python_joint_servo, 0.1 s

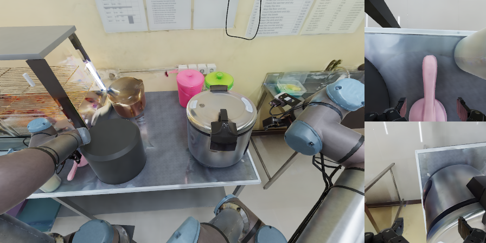R joints 44 -127 111 -94 -71 -42, 368 -373 421, 46 0 -89, 0 100 0, 87. L joints 116 -84 120 -127 -87 21, 353 640 99, -2 4 -100, -10 99 4, 80. Camera -85 -9 916, 69 3 -72, 4 -100 0
right.servo_j([0.766, -2.215, 1.945, -1.638, -1.234, -0.735])
right.gripper.move(0.087)
left.servo_j([2.018, -1.459, 2.102, -2.208, -1.524, 0.358])
left.gripper.move(0.080)

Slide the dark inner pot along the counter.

left.servo_j([2.018, -1.463, 2.097, -2.201, -1.524, 0.358])
